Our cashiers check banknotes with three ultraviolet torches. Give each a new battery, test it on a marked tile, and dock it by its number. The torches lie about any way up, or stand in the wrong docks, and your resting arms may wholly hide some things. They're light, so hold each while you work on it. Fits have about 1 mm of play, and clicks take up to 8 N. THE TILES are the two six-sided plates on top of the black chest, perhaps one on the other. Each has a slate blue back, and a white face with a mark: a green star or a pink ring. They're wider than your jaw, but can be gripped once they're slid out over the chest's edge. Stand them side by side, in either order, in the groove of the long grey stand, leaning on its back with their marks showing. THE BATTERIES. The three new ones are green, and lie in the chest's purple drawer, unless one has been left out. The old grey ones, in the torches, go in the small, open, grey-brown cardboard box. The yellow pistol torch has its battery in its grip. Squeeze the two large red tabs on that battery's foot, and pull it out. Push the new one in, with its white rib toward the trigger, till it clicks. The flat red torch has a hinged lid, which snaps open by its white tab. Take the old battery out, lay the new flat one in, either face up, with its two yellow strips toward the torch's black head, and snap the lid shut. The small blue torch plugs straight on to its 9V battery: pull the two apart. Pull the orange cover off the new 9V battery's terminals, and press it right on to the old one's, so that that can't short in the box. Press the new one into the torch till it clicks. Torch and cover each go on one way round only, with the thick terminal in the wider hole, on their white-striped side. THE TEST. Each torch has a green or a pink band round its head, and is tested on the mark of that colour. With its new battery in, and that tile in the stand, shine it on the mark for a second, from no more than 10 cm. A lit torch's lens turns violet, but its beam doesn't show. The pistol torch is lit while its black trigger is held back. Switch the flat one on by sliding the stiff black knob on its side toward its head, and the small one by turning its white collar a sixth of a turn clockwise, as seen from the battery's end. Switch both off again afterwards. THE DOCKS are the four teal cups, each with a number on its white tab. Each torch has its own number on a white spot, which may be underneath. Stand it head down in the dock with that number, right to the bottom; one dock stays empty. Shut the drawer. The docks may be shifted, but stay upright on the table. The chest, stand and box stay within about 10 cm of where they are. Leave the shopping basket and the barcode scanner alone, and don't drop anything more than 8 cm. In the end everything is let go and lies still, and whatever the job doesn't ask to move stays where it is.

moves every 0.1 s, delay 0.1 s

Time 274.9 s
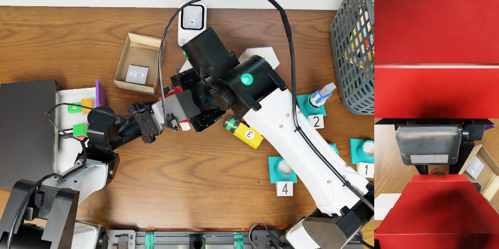C570 R499661319459589521455460580075 L493684325582517554544540420037

R500500498499500500460
R499500499499500500460
hold
hold
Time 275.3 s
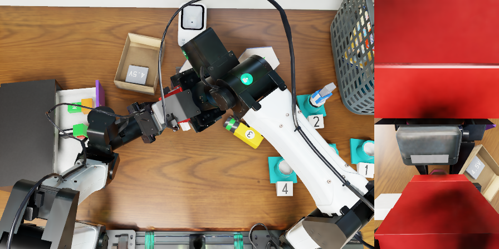C570 R499661319459589521455461580076 L493684325582517554544540420037

hold
hold
L501500501500500499524
L501500501500500499524
L501500500500500500520
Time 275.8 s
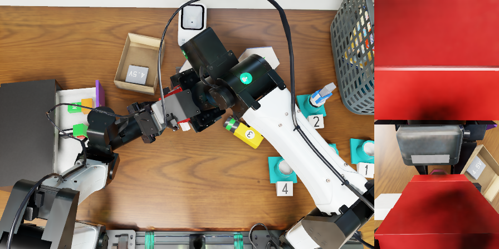C570 R499662318460589519455462581076 L493684326582517555545540420049

R499497502 L501502499
R499497502
R499497502
R499497502 L489499492
R499497502 L478497484
R500497501 L474492484496505501500
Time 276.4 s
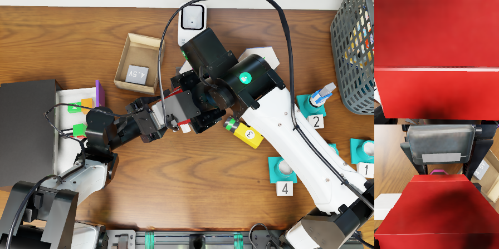C570 R499662318459589518455463581076 L491683325581517556547539421059

R504498502 L478491488491509503500
R505498502 L488491494495508502500
R505497503 L498486498504508501500
R508490505510503497490 L501494497504506501500
